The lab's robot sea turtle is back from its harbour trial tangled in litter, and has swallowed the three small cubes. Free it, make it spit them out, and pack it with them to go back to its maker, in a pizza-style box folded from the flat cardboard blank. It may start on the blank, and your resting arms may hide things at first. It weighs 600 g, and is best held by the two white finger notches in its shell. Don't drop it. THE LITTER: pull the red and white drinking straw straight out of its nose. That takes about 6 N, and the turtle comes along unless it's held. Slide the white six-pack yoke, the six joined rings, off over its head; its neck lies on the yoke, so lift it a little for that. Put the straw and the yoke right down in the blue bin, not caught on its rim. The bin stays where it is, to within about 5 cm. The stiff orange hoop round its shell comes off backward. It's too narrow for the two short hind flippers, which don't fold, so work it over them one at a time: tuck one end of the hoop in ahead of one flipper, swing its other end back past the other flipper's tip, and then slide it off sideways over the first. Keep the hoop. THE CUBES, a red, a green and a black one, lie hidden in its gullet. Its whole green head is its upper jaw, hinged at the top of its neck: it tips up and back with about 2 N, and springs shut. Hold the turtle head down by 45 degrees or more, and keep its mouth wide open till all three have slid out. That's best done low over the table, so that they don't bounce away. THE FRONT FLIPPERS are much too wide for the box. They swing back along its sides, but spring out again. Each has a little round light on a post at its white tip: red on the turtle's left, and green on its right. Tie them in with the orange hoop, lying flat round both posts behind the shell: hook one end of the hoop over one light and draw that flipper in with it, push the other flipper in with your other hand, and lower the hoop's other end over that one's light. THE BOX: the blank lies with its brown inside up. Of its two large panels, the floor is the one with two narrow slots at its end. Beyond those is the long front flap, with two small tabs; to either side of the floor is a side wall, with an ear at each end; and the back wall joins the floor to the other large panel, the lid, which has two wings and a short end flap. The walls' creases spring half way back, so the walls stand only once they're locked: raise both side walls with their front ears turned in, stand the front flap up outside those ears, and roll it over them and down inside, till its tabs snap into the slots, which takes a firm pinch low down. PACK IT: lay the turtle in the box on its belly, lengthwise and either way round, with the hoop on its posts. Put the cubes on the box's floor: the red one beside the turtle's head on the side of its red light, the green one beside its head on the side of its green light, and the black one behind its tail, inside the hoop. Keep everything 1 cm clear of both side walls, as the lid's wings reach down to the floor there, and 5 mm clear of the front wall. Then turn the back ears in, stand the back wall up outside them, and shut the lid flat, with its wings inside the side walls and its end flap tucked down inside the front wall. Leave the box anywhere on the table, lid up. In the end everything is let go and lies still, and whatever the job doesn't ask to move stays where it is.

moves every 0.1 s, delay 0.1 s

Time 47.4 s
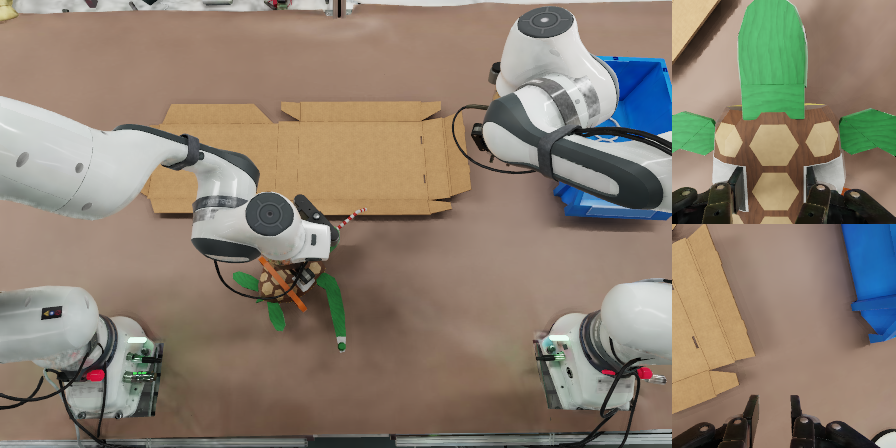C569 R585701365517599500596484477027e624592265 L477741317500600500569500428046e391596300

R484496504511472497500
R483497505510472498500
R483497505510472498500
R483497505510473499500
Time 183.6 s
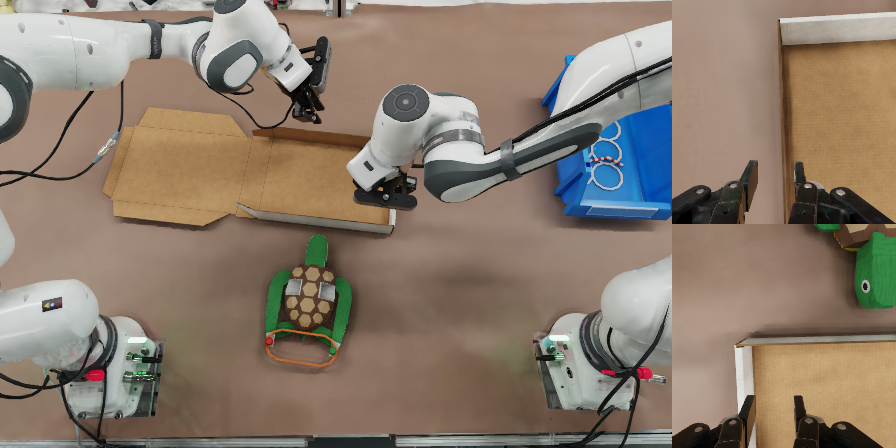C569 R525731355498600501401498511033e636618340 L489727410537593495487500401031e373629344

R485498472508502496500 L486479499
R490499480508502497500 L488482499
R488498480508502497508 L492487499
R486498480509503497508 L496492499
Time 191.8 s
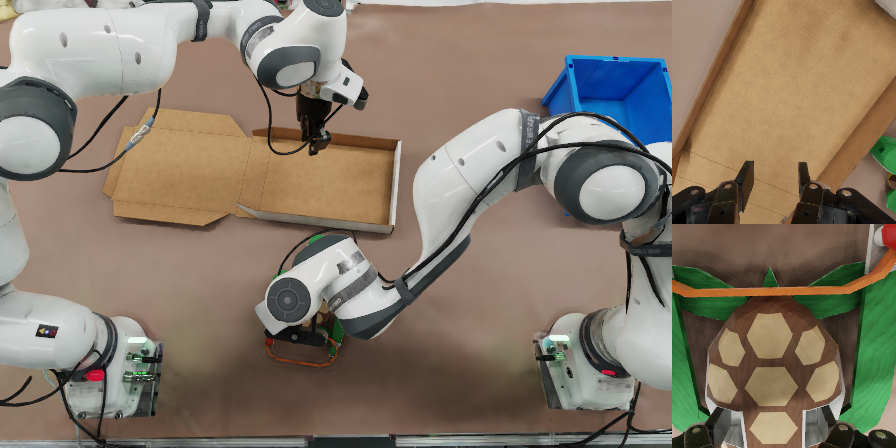C569 R487752306503597525401500513070e585631325 L485722384487597481545489412038e398618332

R501498501 L500501502
R501498501 L498499502
R501498501 L498499502
R501498501 L498499502
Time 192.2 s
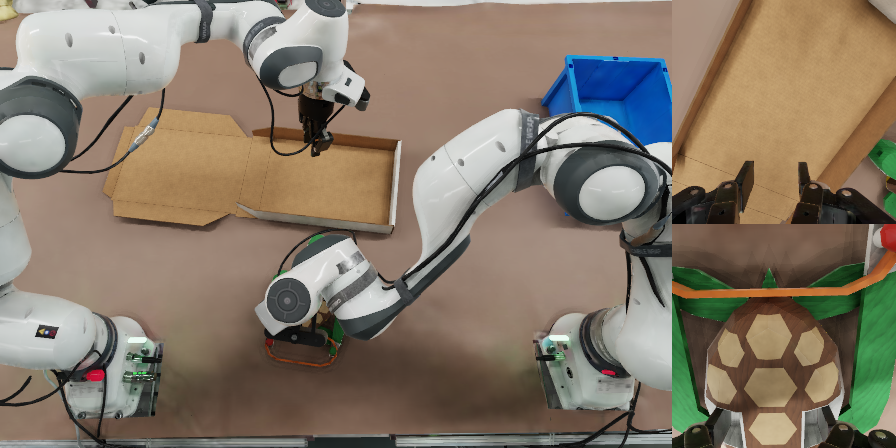C569 R487752306503597525401500513070e585631324 L486723384488597480545488412038e398620333

R501498501 L498499502
R501498502 L497499502
R501498502 L497500502
R501498502 L497500501
R501498501 L497500501
R501498501 L497500501
R501498501500500500460 L497500501
R502499500500500499460 L497500501
R502500500500500499460 L498500501
R502500499500500499460 L498500502
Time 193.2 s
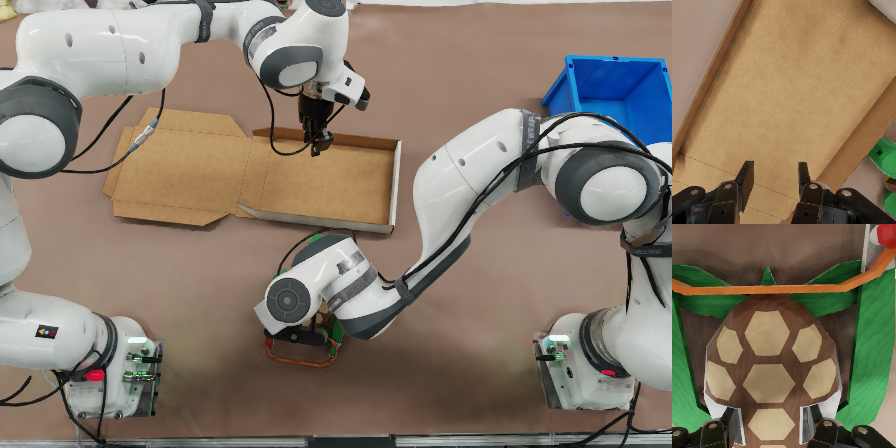C569 R486751307503597525401500513046e585630324 L486723384487597480546488412038e399620333

R502500499500500499460 L498500502
R502500499500500499460 L498500502
R502500499500500499460 L498500502
R502500499 L498500502
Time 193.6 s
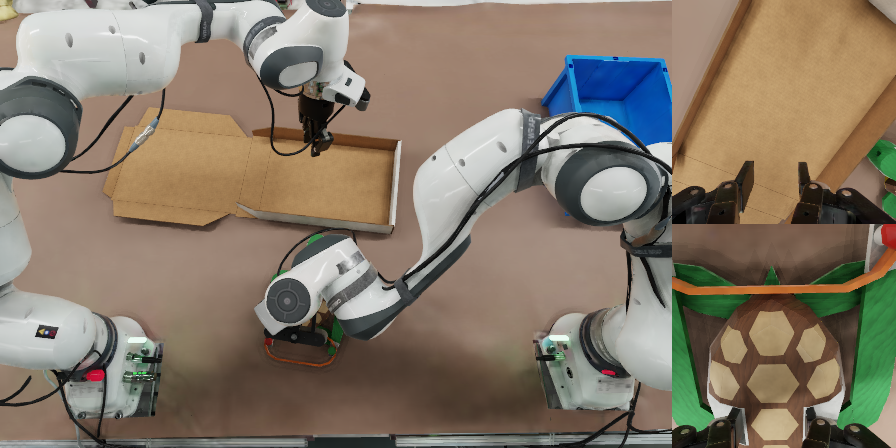C569 R486751307503597525401500513047e585630324 L486723384487597480546488412038e399620333

L498500503
R502500499 L498500502
R502500499 L498500502
R502500499 L498500501
R502500499 L498500501
R502494497 L498500492496495505506
R501488495 L498500484491490509506
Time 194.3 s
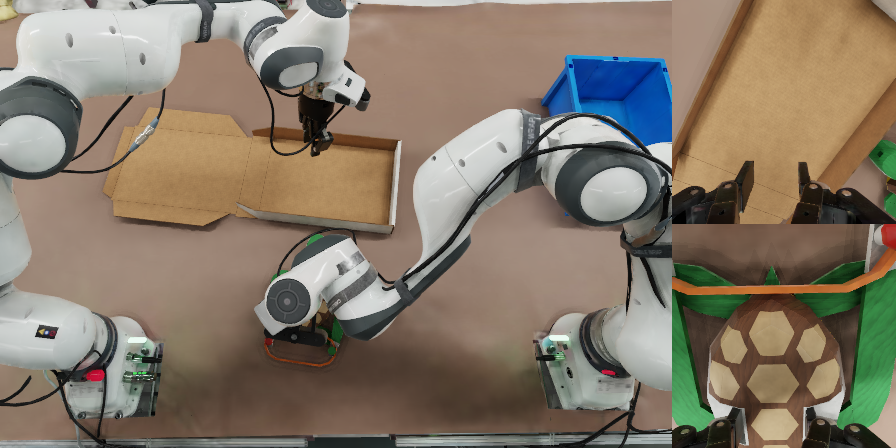C569 R486751307503597526401500513047e585630324 L485723384486597480546489412038e399620333

R500480492 L502500477488487511509
R499473490 L508502473485484511500
R497465487 L510503471483483510507
R494459486 L510504471482483510500
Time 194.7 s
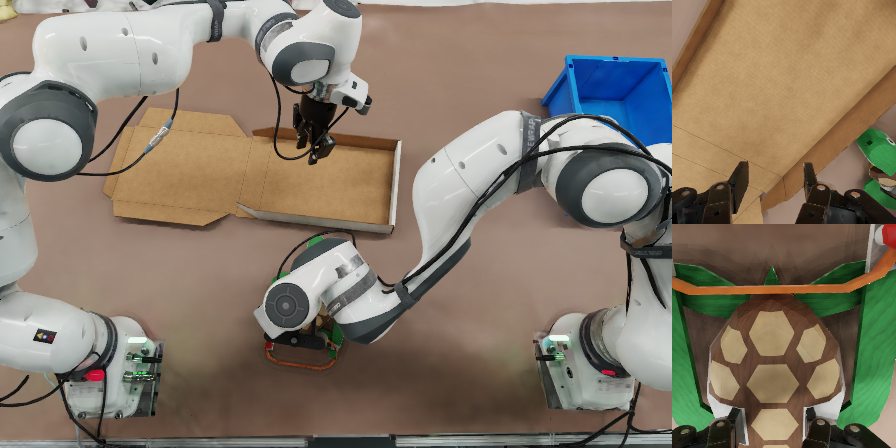C569 R487750305504597526401501513047e585629323 L483722377476592469558488419047e403624334

R492455485500500501490 L510504472482482509507
R491455485500499501490 L510503473482482509500
R491456485 L510502473482482509506
R491457485 L510500472482482510500
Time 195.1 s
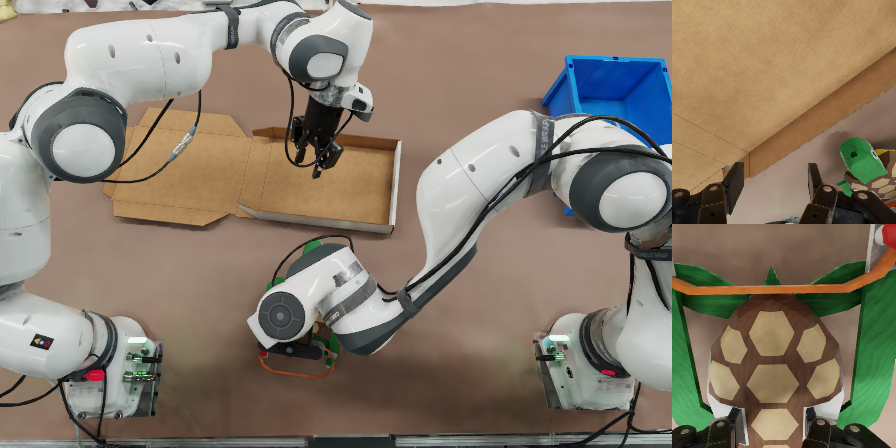C569 R485741300503596526401500512047e585626320 L484724369472583451573485433054e409632337

R492466490 L510500472482482510506
R494474496 L510500472482482510500
R496482500 L510500472482482510507
R497486502 L510499472483482510500
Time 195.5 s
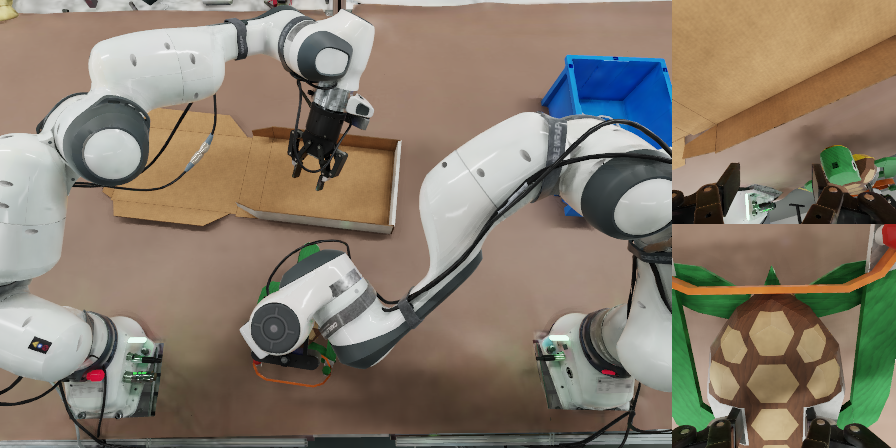C569 R484735296502596527401499512047e586624318 L484724359472568432586487451060e413641340

R497487502 L510499472483482510507
R497487502 L509498472483482510500
R497487502 L509497474484483509507
R497487502 L508497477485484508500
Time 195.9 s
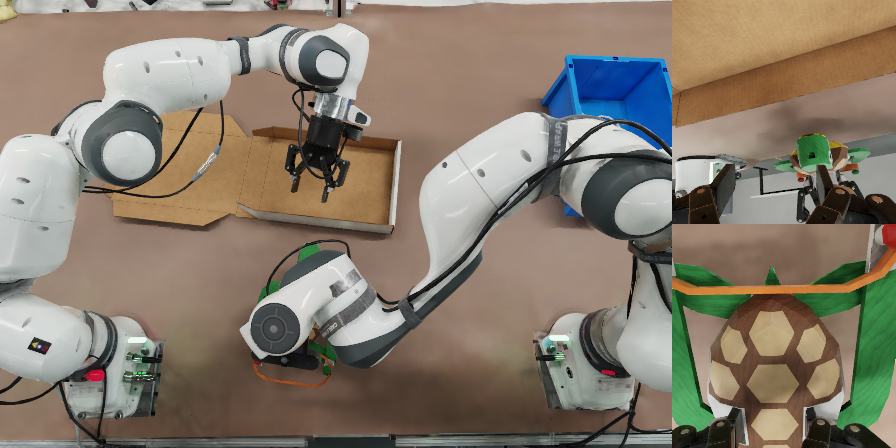C569 R484735296503596527401499512047e586623318 L486725350477553419594492468067e414647342

R497487502 L506496481487486506500
R497487502 L504495488490490504500
R497487502 L503495489491491503500
R498489502 L503494489492492502500
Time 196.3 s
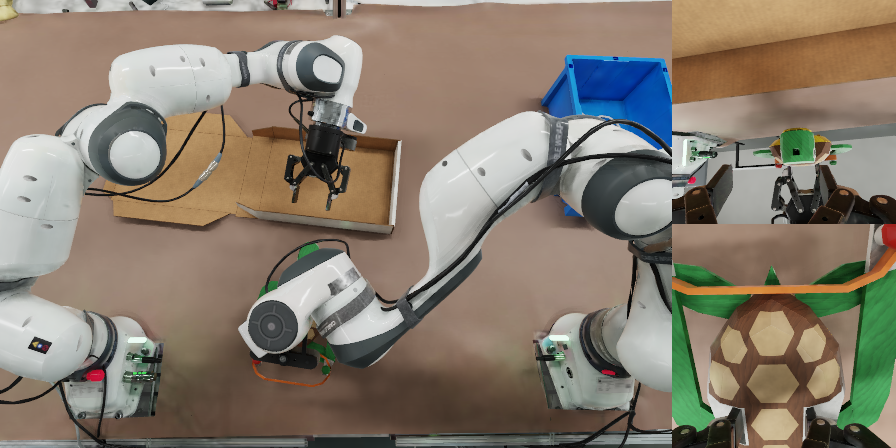C569 R483734296503596526401500512047e586623318 L487725346481545413597497477071e414650343

R500493502 L503494487492491502500
R501498501 L502494486491491503500
R502501500 L502495486491491503500
R502503499 L502496489492492502500
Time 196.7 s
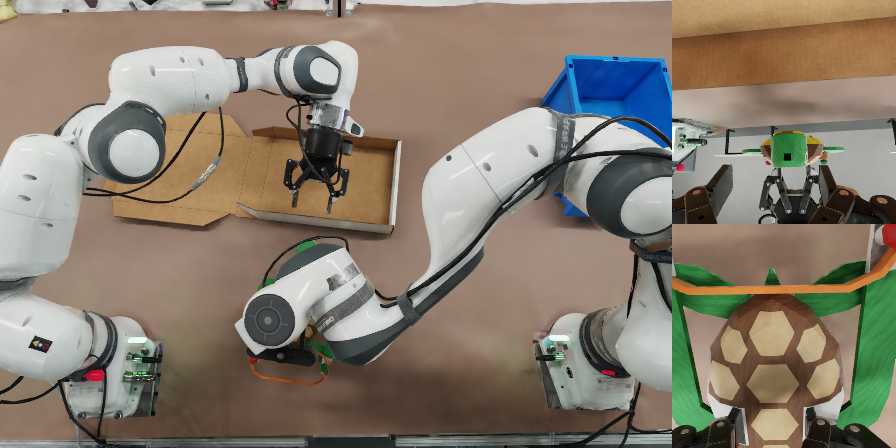C569 R483731297503597526401500512047e586623318 L487725343485539409599501484071e412650344

R502503499 L503496492494494500500
R502503499 L504496495496495499500
R502503499 L504496496497495498500
R502503499 L505496497497496498500
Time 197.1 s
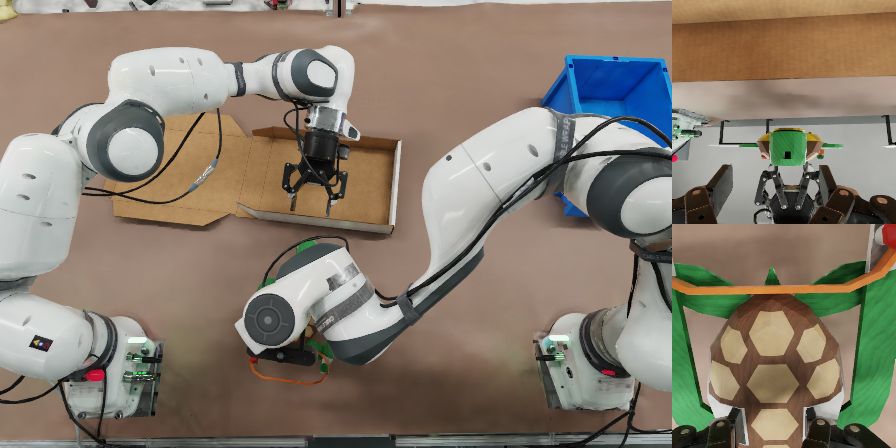C569 R483731297503597526401500512047e586623318 L486725342486536408599502486071e412650344

R502503499 L504496497497496498500
R501502499 L504496497497496498500
L504496497497496498500
L504496497497496498500
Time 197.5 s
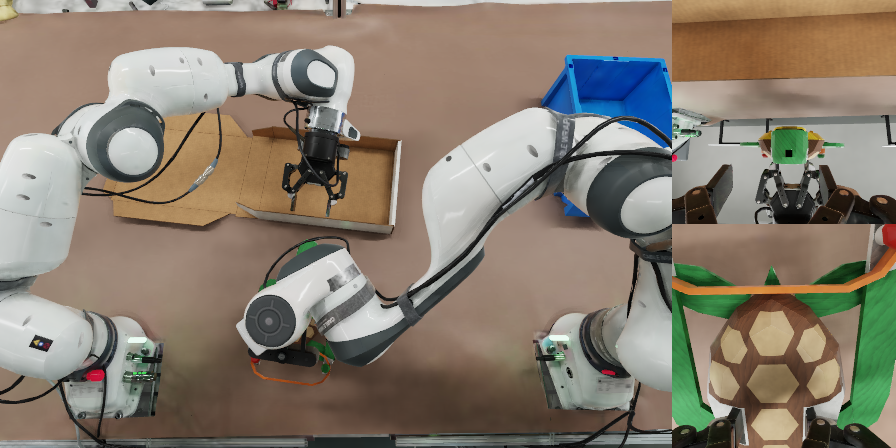C569 R483731296503597526401500512047e586623318 L486725342486536408599503486071e412650344

L504496497497496498500
L503497498498496498500
L502498499499497499500
L501498499
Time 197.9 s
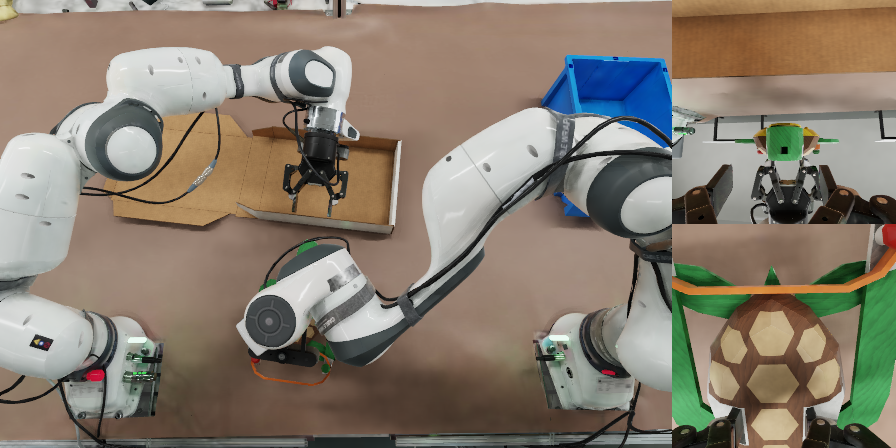C569 R483731296503597526401500512047e586623318 L487724341489534406599501489071e411650344

L501497499
L501497499
L501497499
L501497499
L500498499
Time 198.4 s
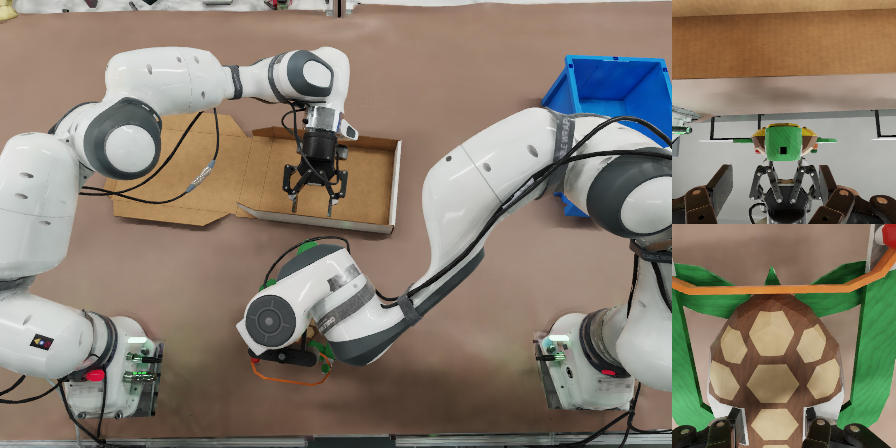C569 R483731296503597526401500512047e586623318 L488724341490533406599501490071e410650345

L500498499
hold
hold
hold
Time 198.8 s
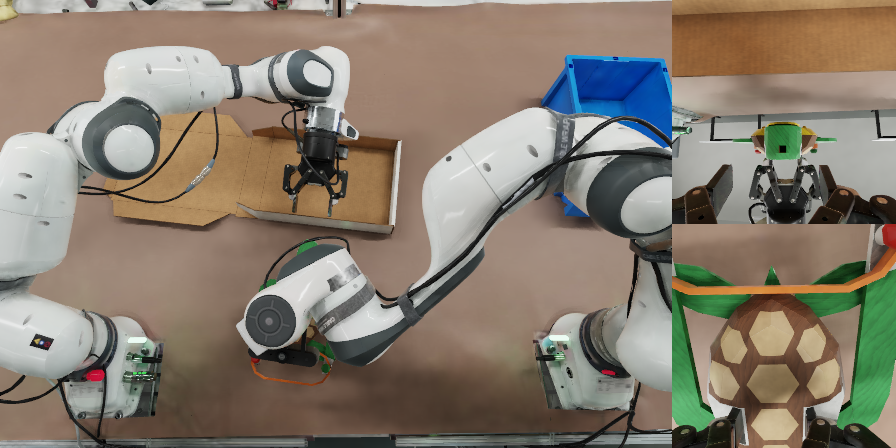C569 R483731296503597526401500512047e586623318 L488724341490534406599501490071e410649344

hold
L500497491503501499500
L501494482506502498500
L499498473505502498500
L494502468504502499500
L490508467
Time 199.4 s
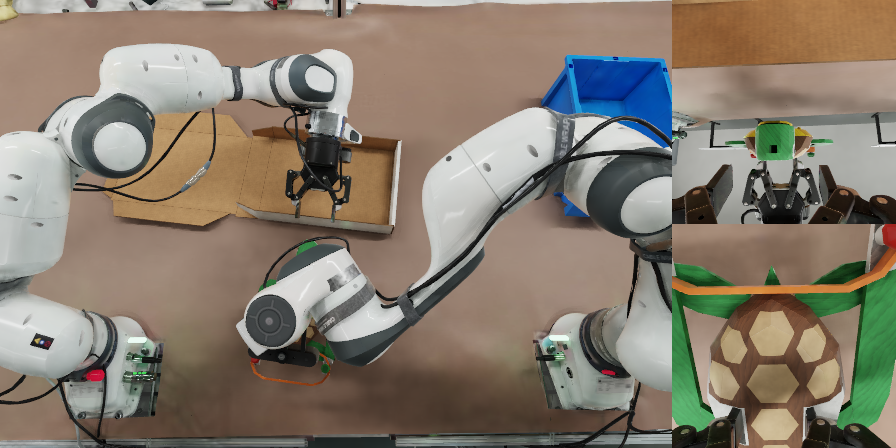C569 R483731296503597526401500512047e586623318 L489724336490538408599500489071e409645343

L489511469
L490509478
L492507482
L494505486499501497500
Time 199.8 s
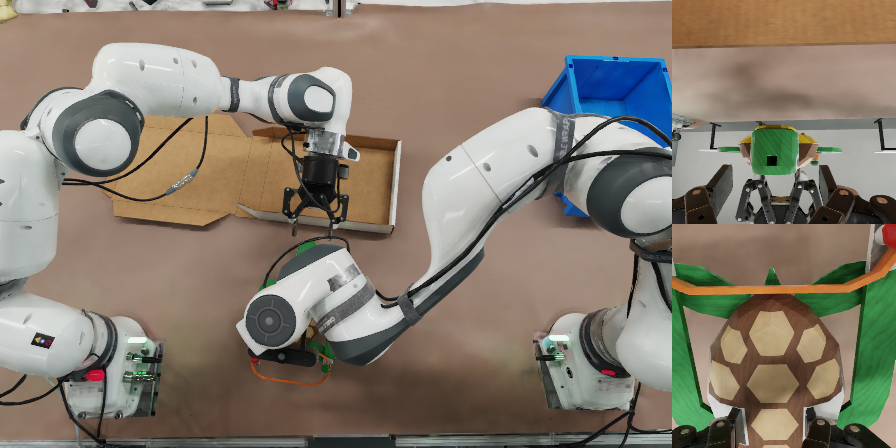C569 R483731296503597525401500512047e586623318 L487727327489539408599503489071e407638341

L496503489500502496500
L497502490500502496500
L498501491500502496500
L499501493500502496500
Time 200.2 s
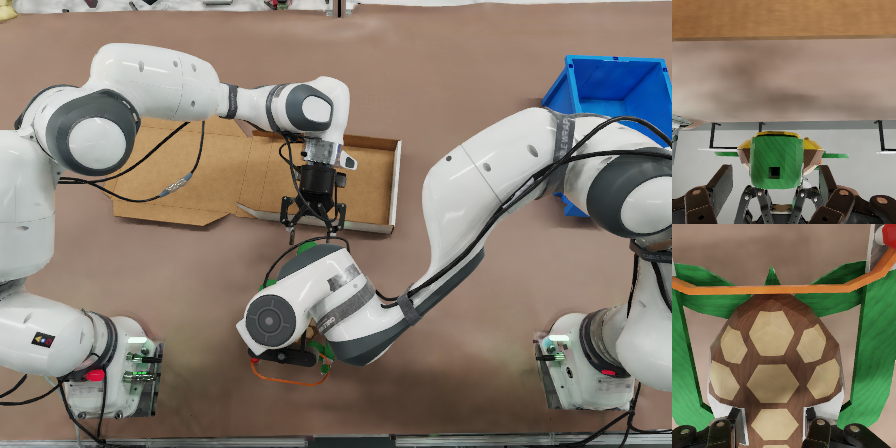C569 R483731296503597525401500512047e586623318 L486729323489538408599503489071e407636341

L498501493500502496500
L499501493500502496500
L499501493499502495500
L499500496499502495500
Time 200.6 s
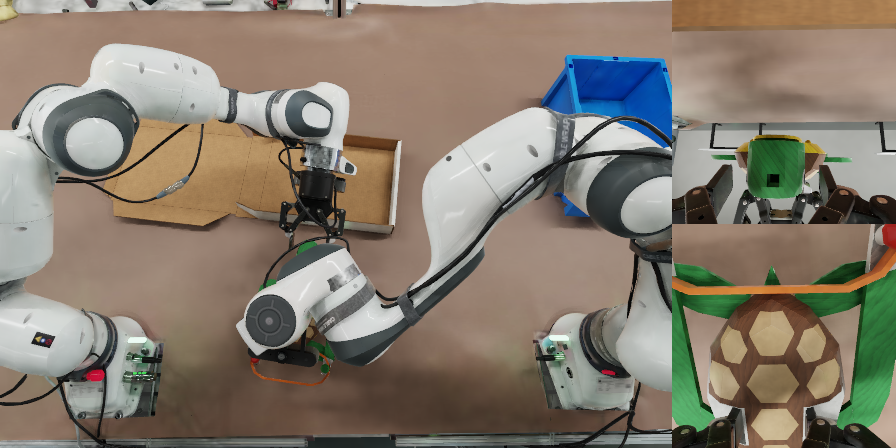C569 R483731296503597525401500512047e586623318 L486730320489538408599504489071e406635340

L499499498500501495500
L500498501500501496500
L500497502500501496500
L500496502500502496500
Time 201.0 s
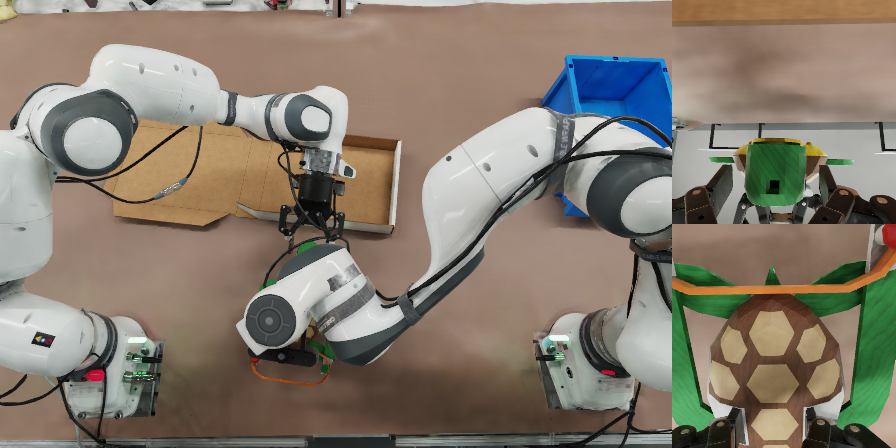C569 R483731296503597525401500512047e586623318 L486730319489538408599504490071e406635340

L501497502500502496500
L501497501500502496500
L501498501499502496500
L501498501499502496500
L501498502499502496500
L501498502499502496500
L501498502500502496500
L501498502500502496500
L501498502499502496460
L501498502499502496460
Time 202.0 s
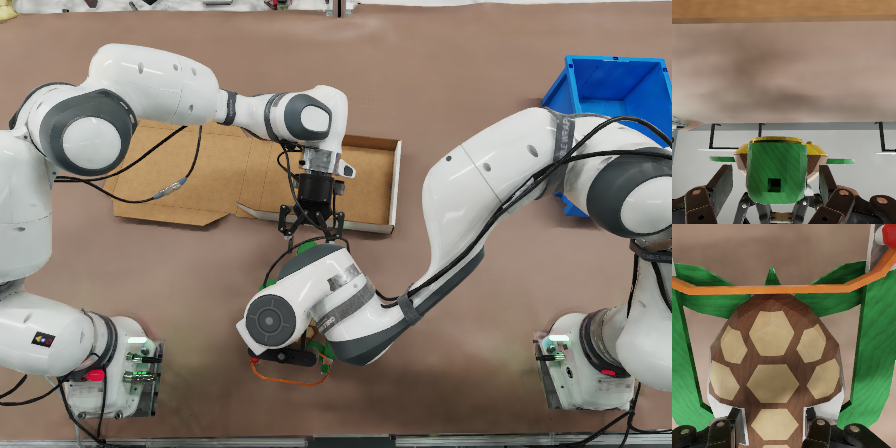C569 R483731296503597525401500512047e586623318 L486730319489539408599504490071e406635340

L501498502500502496460
L501498502500502496460
L501498502499502496460
L501498502499502496460
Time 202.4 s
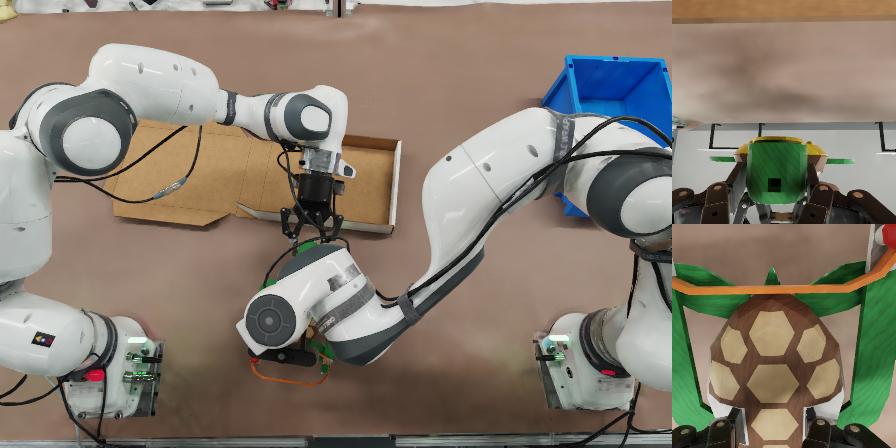C569 R483731296503597525401500512047e586623318 L486730319489539408599504490049e406635340

L501498502500502496460
L501498502500502496490
L501498502500502496490
L501498502500502496490
L501498502500502496490
L501498502499502496490
L501497502499502496490
R500501500492500501490 L501504502498502497490
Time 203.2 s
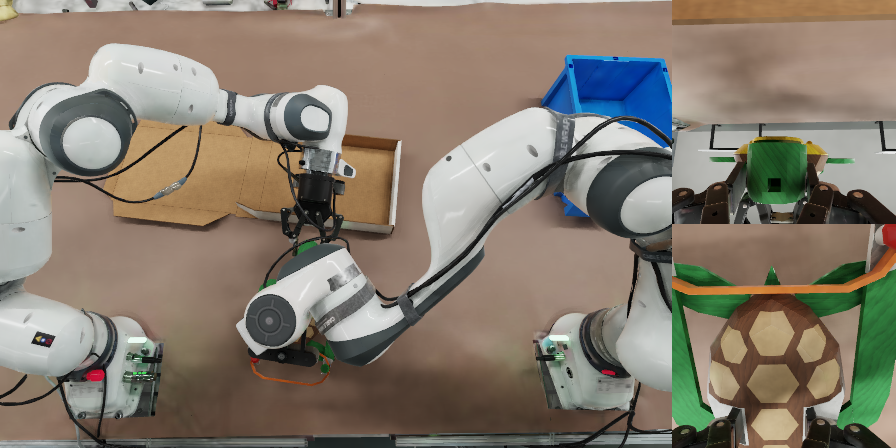C569 R483731296503597526401500512047e587623319 L486730319489539408599502489049e406635340

R501502499484500502490 L501511503497501498490
R501501498479500503490 L502513503499501498490
R502501497476500502490 L503514502
R503500496476500502490 L504513501501502498490
